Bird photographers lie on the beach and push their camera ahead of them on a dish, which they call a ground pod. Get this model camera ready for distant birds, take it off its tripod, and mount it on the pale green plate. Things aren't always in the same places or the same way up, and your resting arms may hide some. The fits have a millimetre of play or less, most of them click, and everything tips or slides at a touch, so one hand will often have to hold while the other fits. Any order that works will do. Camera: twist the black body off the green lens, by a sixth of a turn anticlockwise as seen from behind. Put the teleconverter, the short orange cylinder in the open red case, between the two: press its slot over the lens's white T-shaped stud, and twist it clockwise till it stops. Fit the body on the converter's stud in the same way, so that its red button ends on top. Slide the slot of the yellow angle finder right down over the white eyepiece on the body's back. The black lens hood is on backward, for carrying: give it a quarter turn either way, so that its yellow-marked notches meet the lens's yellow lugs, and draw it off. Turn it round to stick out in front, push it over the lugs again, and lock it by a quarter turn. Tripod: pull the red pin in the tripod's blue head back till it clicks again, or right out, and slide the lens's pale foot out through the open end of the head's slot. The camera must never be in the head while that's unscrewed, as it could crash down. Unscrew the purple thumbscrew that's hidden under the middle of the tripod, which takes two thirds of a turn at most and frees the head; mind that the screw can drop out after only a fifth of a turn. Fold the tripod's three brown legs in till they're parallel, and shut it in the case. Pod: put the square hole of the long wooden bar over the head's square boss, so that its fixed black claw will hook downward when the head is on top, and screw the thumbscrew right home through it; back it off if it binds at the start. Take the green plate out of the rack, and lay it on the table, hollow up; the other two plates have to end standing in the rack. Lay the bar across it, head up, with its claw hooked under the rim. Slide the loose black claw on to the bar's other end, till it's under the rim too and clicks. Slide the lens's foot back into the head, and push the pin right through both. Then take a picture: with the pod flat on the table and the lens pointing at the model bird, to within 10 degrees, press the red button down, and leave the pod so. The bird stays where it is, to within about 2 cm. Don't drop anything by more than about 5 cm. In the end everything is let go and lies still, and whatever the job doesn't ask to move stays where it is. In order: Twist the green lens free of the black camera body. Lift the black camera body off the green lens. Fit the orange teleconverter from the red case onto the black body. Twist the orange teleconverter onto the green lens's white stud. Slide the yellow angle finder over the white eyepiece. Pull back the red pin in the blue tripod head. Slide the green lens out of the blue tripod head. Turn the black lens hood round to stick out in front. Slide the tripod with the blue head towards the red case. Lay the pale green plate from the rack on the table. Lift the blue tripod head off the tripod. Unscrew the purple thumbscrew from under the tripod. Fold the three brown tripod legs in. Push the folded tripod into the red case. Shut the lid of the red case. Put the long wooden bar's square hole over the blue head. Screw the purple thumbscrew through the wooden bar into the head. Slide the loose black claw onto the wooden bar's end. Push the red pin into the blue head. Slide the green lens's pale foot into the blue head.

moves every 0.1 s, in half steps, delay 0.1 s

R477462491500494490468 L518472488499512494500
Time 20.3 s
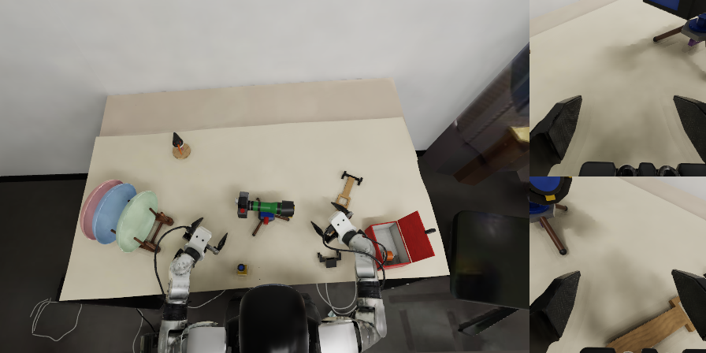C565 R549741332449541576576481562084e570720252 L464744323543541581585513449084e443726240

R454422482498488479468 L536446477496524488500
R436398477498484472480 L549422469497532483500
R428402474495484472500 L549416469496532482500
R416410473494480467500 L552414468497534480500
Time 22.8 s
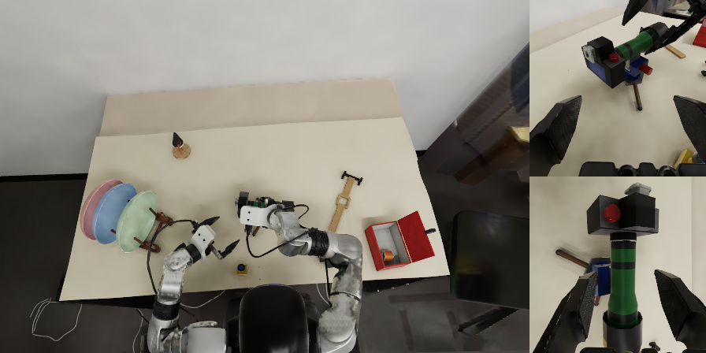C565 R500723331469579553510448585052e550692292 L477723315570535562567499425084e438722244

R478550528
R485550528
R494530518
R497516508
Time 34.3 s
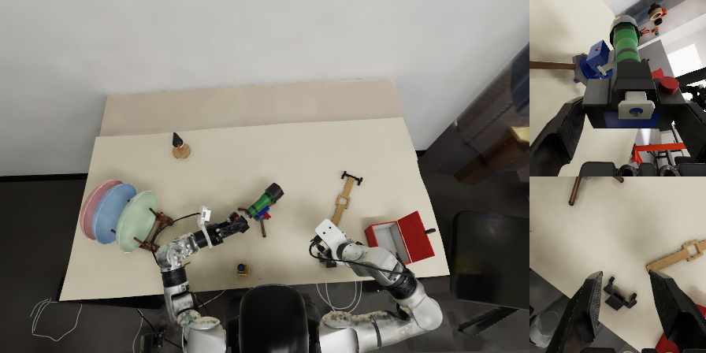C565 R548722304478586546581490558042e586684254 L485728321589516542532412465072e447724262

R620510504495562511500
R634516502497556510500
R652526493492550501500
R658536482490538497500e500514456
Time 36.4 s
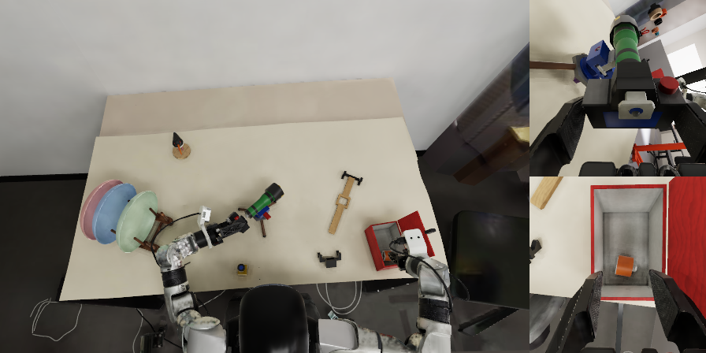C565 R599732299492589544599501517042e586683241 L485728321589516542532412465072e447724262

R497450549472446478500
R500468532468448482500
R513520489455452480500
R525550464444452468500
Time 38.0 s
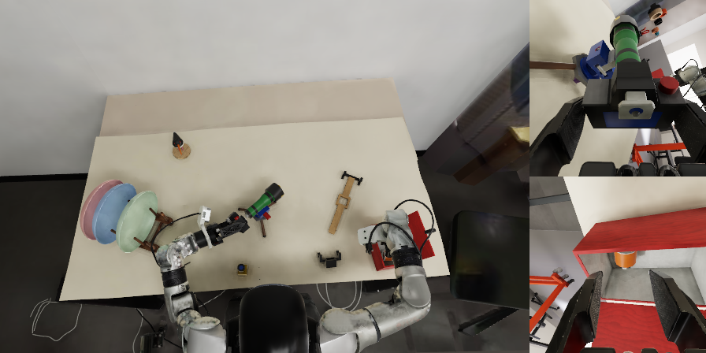C565 R595738301526594480500521598042e583684265 L485728321589516542532412465072e447724262

hold
R500496503
R499496504
R499496504
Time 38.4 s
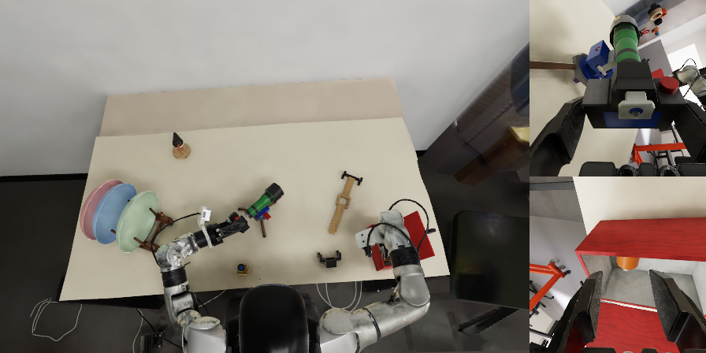C565 R595738301527594479497523597042e582685265 L485728321589516542532412465072e447724262

hold
hold
hold
R504514501504500501494
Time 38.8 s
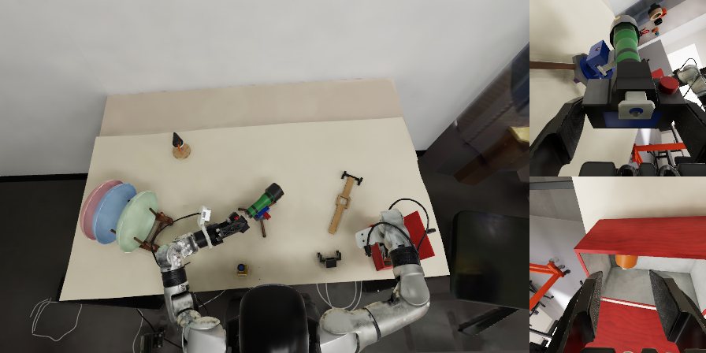C565 R595738301528594479497522597042e582685265 L485728321589516542532412465072e447724262

R511528498508500499494
R512536496507500500500
R512534496
R512532496
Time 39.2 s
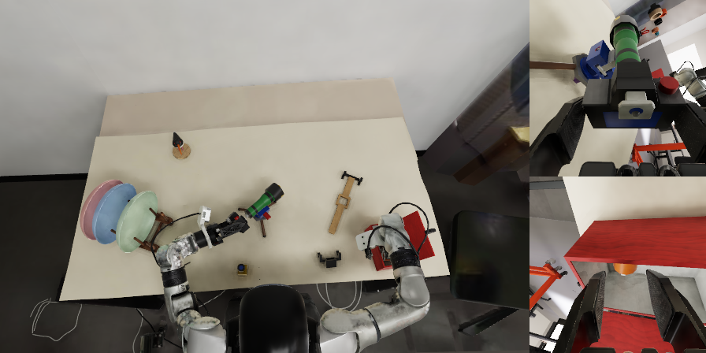C565 R597743301528595482497519598037e583686265 L485728321589516542532412465072e447724262

R512532494
R510530493 Le488494496
R509528494 Le486494495
R509526494
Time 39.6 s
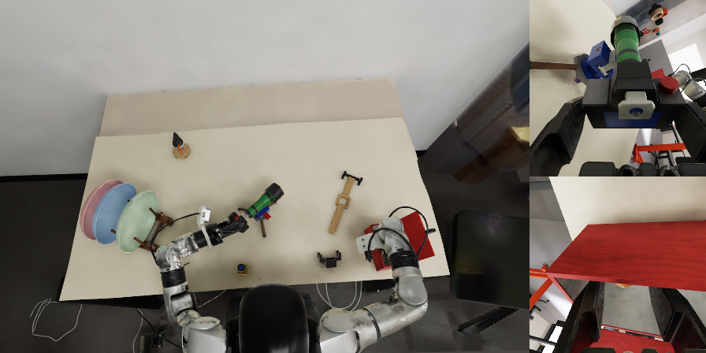C565 R598748300527595483497519598037e582688265 L484728321589517542533412465072e446723262

R510526493e498502506 L504502501
R509518494e498498506
R505510493
R502504494
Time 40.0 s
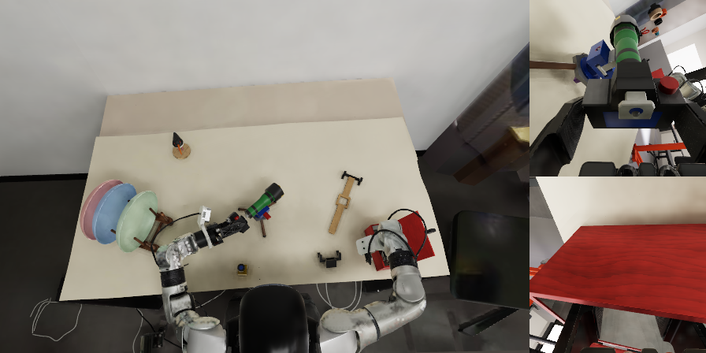C565 R600751300529594483496519598037e582688266 L485728321589516542532412465072e446723262

hold
R498500499500502500463
R500500497500502500463
R501500498500502500470
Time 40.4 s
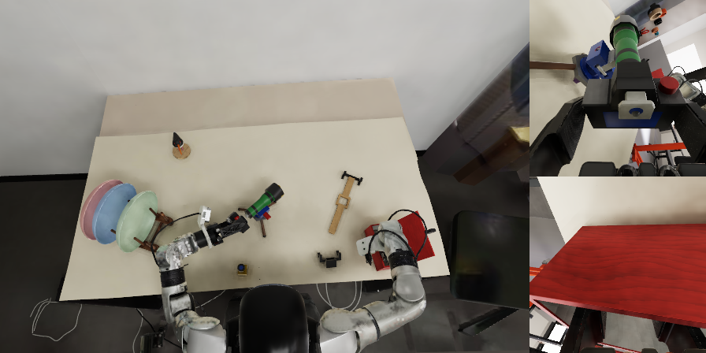C565 R600751299529594482497519598031e582688266 L485728321589516542532412465072e445723262

R500500500502502501470
R501500498500502500470
R495482504
R491464506
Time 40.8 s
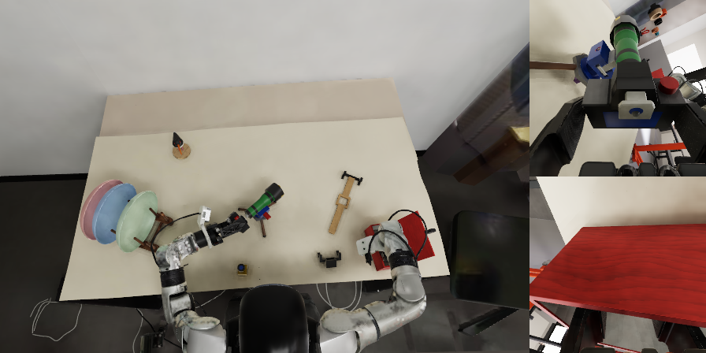C565 R600751299528594482497519598031e582687265 L485728321589516542532412465072e445723262

R485444507
R484432508
R476420510501500506490
R466414510502498511490
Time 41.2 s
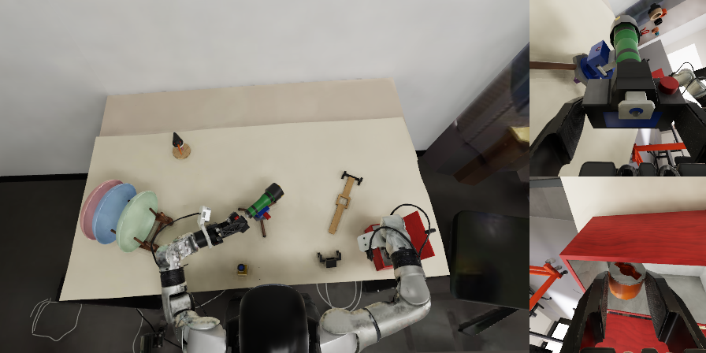C565 R598739301528594482498519598031e583683264 L485728321589516542532412465072e445723262

R431430510501498533490
R401448511501496554490
R378460514502496570490 L492496487500502490490e485494487
R368460517503496576490 L484494474498506482490e478494479
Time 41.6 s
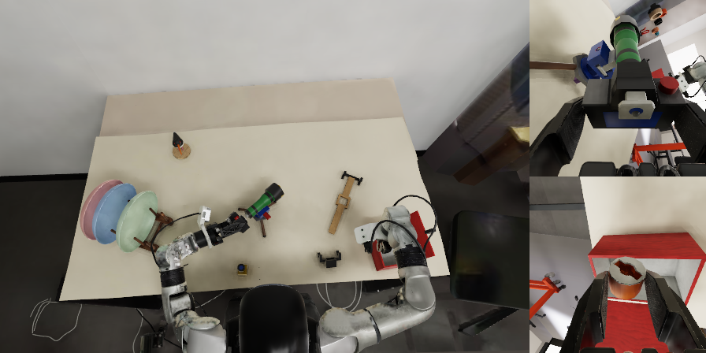C565 R584729303504598483494517598031e583679264 L484728321589516542532412465072e445723261

R364460516500498576490 L492488470496510468490
R365464510496500575490 L505482472494514457490
R364464509493502576490 L510484473493516451490
R364460512492504577490 L509486470493516448490
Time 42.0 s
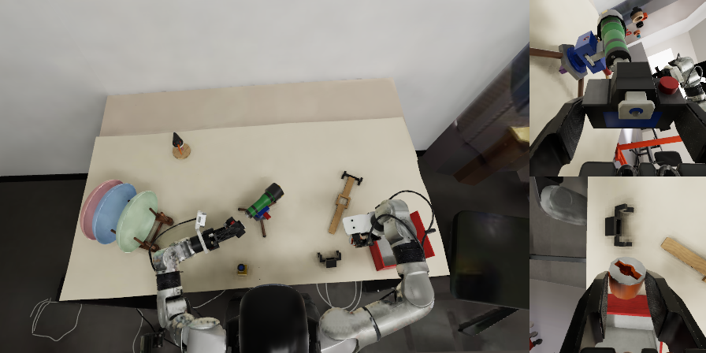C565 R562723305462591482488514598031e581679267 L484726316594497535509406467072e443723259

R362456515492506577490 L508490471493516448490
R364452516489510578490 L508490471491516450490
R366450516486512576490 L508478471491516450490
R368448517484512574490 L510462473491516450490
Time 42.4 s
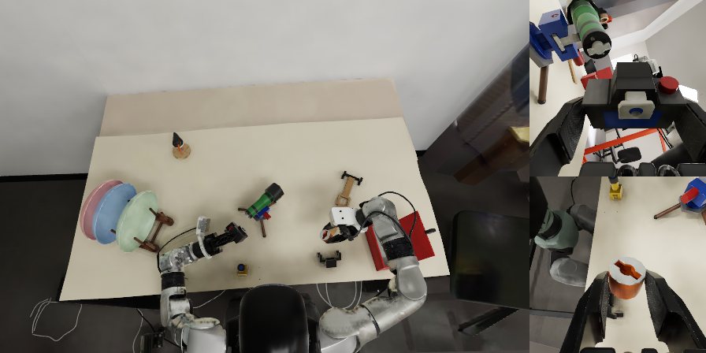C565 R539717308426564481488516598031e580684271 L485723311591470528478407472072e445724259

R369448515481512572490 L510436473493518448490
R372448515478512573490 L508418471491518447490
R382450514476514571490 L503436478495512465490
R390452513474514572490e468552524 L499464487500506483490
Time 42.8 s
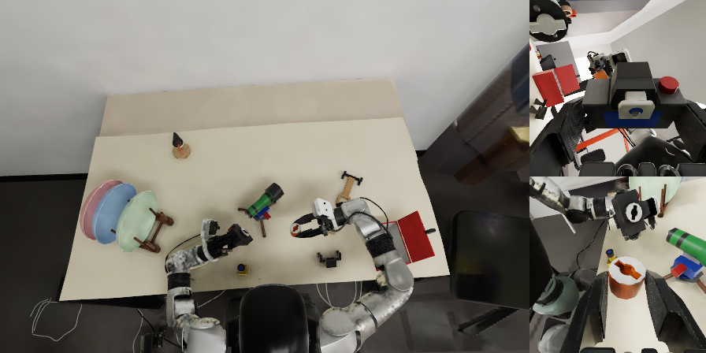C565 R517712310405526482489525596031e576692275 L486712307582447522450416480072e447725259

R405454513470514570490 L498490496
R415460516469512568490 L500496497
R431470517465514566490
R443474521465516563490 Le490494497
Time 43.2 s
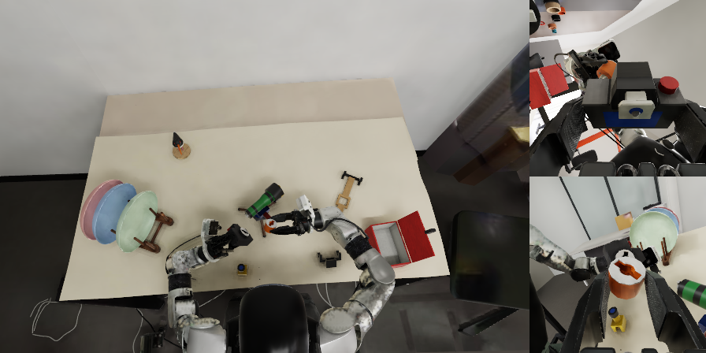C565 R501708312402485489484539591031e569703277 L486711307581446522449416480072e447726258

R452474520464514565490 Le488494496
R455476522465514563490 L504502498
R471480514479510544490 L503502500
R490484507492506521490e476524493
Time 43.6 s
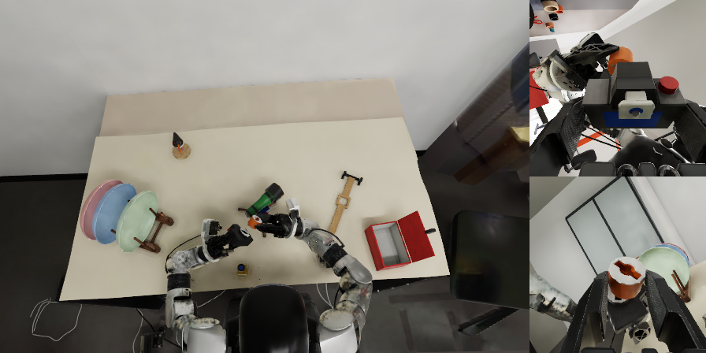C565 R493706315412453504476552582031e560713277 L486711307581445521448417479072e446725258

R500486503501502508490
R495488497
R493490493
R494490491
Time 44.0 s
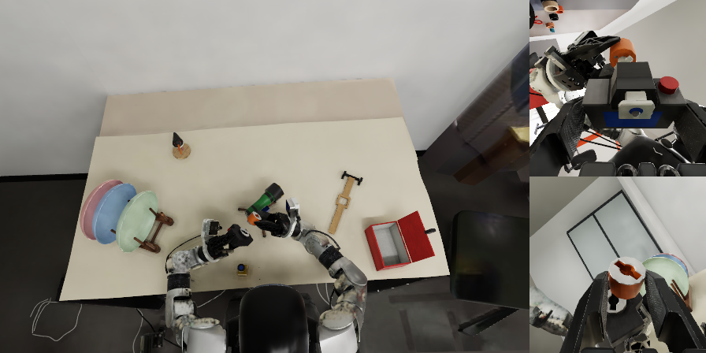C565 R494705317413451507477552582031e558716276 L486711307581445521449417479072e446725258

R494490491
R496494495
R497496498
hold
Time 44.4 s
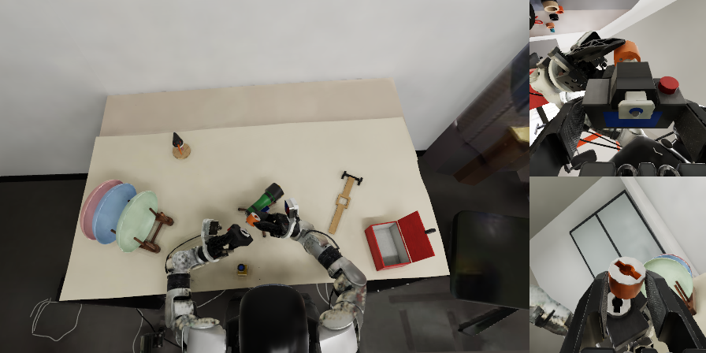C565 R493704316414449505475551583031e558716276 L486711307581445521449417479072e446725258

hold
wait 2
L502498504495502497490
L504494508491502496490
L506492509489504495490
